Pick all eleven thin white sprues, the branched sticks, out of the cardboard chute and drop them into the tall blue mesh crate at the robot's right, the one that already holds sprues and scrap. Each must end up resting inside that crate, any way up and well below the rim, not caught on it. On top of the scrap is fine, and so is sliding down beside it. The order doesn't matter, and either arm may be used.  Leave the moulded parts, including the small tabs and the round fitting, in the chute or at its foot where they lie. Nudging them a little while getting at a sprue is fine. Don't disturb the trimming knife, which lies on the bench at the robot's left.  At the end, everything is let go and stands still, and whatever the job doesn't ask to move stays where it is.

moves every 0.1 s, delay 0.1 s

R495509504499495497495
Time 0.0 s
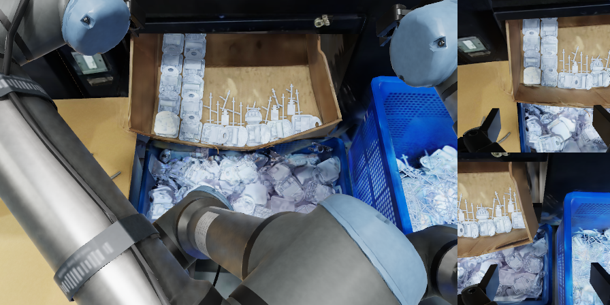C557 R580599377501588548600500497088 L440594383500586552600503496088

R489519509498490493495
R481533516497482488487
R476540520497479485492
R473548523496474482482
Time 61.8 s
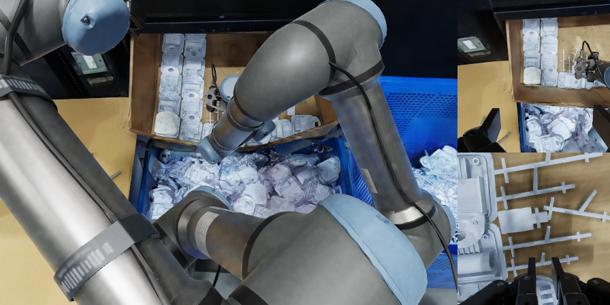C557 R500725445503587549517451586017 L440594383500586552600503496088

R501511506
R501507504
R501503501499500500483
R501502501499500500483
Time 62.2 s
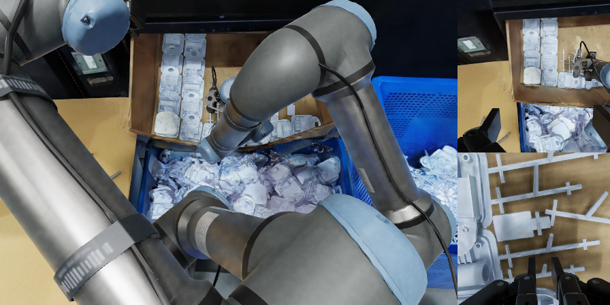C557 R500729448503587549517451586017 L440594383500586552600503496088

R501501500500500500485
hold
hold
hold
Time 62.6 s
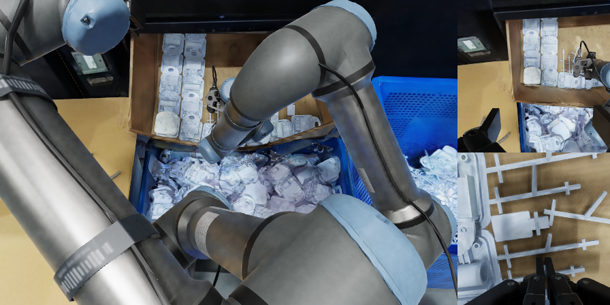C557 R500729448503587549518451586003 L440594383500586552600503496088

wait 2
R500496498
R500492496
R499482492
R499476490
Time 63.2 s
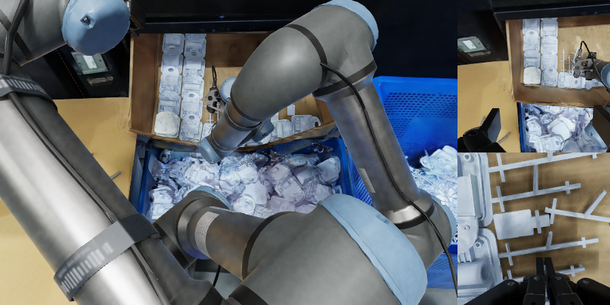C557 R500727447503587549517452586003 L440594383500586552600503496088

R498470488
R499469488
R499479492
R500490497
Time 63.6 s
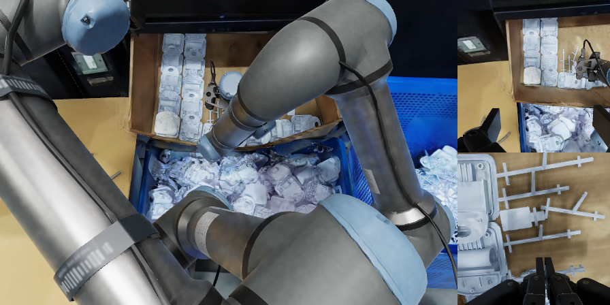C557 R500718442503587549517452586003 L440594383500586552600503496088

hold
hold
R506490494
R513482488
R523469479
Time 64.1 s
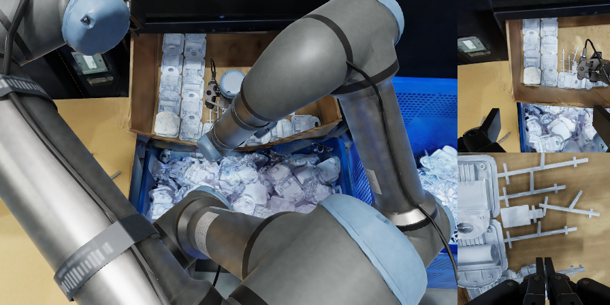C557 R501715441503587549517451586003 L440594383500586552600503496088

R530462475
R538453469
R542449466
R545447464
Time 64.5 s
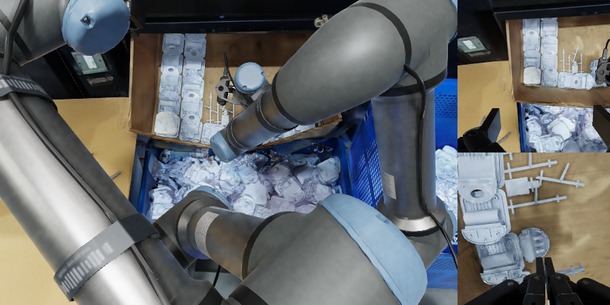C557 R513701431503587549517451586003 L440594383500586552600503496088

R546448464
R548450465
R550451466
R552452467
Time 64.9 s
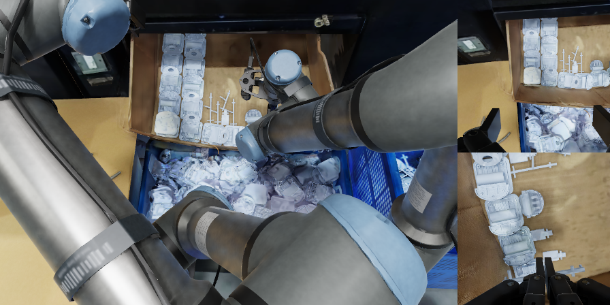C557 R530682418503587549517451586003 L440594383500586552600503496088

R554453468
R557457469
R560459470
R564464473
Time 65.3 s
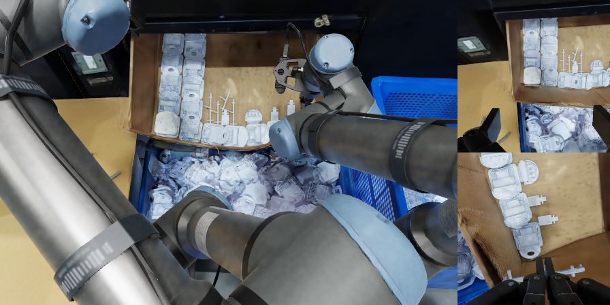C557 R550665407503587549517451586003 L440594383500586552600503496088

R566468475
R571478481
R574484485
R577494491
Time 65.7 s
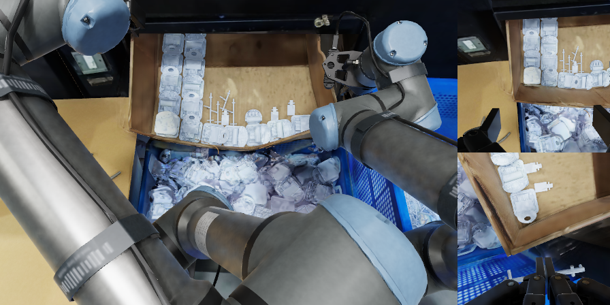C557 R575655399503587549517452586003 L440594383500586552600503496088

R577499493
R577510493
R575515492
R572526490
